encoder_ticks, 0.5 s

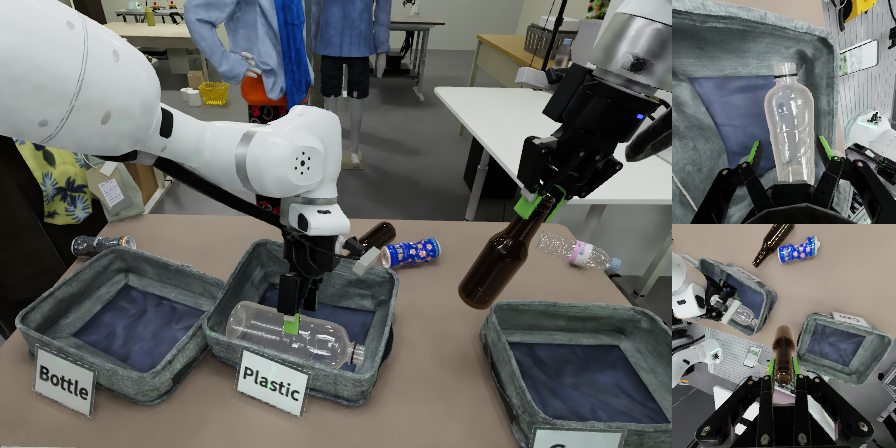R joints 14 -33 1 -129 16 100 0, 373 -256 317, 1 26 -96, 22 -94 -25, 31. L joints -20 18 -15 -107 -5 104 73, 394 54 71, -38 4 -92, -89 27 38, 87. Camera -46 7 580, 82 -1 -57, 0 -100 2
2211,1676,2057,583,2229,3183,2051,31,1819,2252,1874,836,1986,3236,2874,87

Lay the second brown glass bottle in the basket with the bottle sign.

2244,1727,2095,586,2296,3280,2087,0,1896,2128,1875,727,1792,3339,3033,88
